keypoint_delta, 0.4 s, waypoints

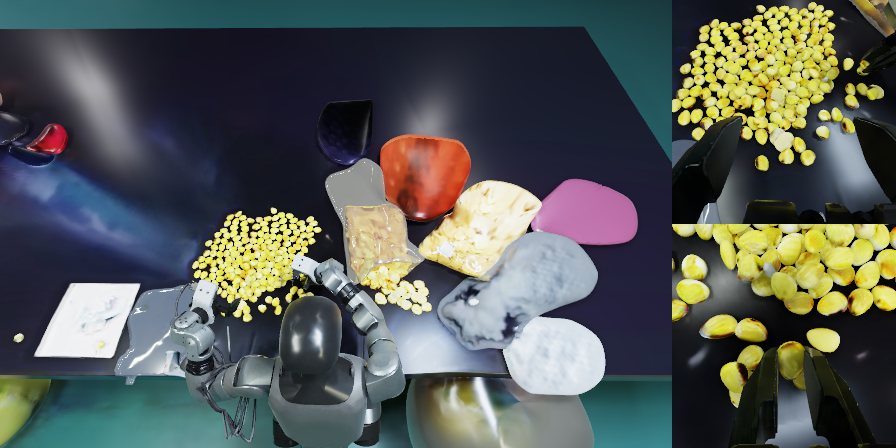R -113 1085 462, -55 81 18, 36 3 93, 16. L -319 955 361, 32 59 74, 92 -1 -38, 82. Camera 1127, -1 85 53, 100 1 0

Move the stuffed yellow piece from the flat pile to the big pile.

R483524503507501517496499488 L500500500500500500500500500
